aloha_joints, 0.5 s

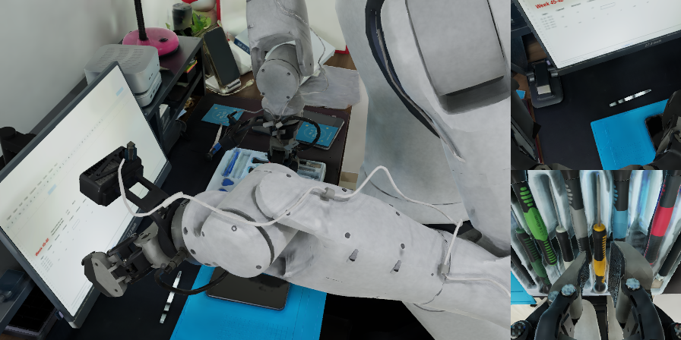R joints 19 -86 -54 -115 110 34 -21, 216 -65 31, -1 0 -100, -7 -100 0, 18. L joints 110 -79 -122 -134 51 -30 -61, 353 341 213, 78 -23 -58, -29 -96 -2, 120. Camera 84 735 705, 18 -75 -63, -97 -23 0
[1.918, -1.384, -2.124, -2.344, 0.893, -0.520, -1.064, 1.00, 0.335, -1.508, -0.944, -2.014, 1.919, 0.592, -0.364, 0.15]

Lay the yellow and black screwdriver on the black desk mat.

[1.918, -1.384, -2.124, -2.344, 0.893, -0.520, -1.064, 1.00, 0.313, -1.516, -0.954, -1.996, 1.907, 0.584, -0.366, 0.14]
